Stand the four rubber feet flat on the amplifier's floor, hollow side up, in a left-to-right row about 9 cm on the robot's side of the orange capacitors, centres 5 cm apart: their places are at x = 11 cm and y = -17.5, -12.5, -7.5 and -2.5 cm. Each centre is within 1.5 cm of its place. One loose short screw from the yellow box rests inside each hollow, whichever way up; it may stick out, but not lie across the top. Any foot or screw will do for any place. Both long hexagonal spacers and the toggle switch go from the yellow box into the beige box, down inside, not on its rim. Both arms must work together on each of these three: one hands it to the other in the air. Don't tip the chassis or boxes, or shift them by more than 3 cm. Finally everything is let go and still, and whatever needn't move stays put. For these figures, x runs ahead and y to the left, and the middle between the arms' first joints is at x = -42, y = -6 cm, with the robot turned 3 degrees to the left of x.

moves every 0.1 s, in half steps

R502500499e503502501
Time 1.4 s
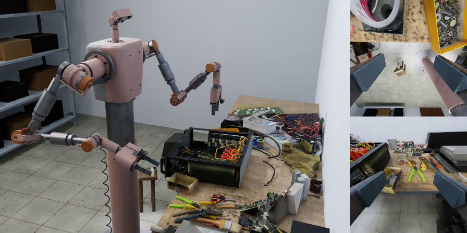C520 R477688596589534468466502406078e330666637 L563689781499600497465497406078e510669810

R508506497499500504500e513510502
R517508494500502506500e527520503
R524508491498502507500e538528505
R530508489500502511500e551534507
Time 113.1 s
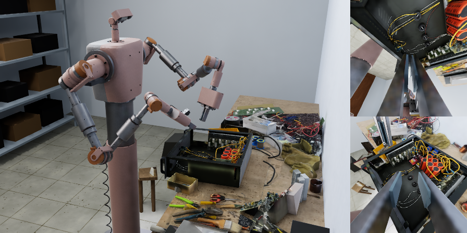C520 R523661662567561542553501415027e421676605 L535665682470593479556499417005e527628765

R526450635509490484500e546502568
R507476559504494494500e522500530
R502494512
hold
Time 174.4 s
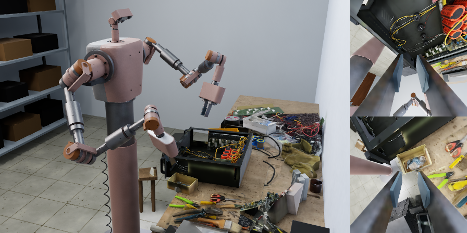C520 R495681600525591534563511424025e410661574 L537658683469593478556499417021e530623767

hold
hold
hold
hold
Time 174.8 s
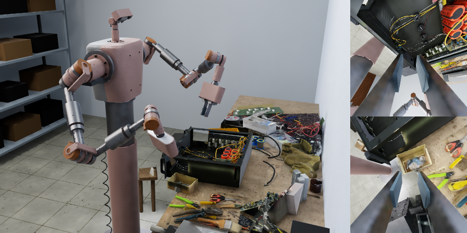C520 R495681600525591534563511424025e410661574 L537658683469593478556499417021e530623767

done
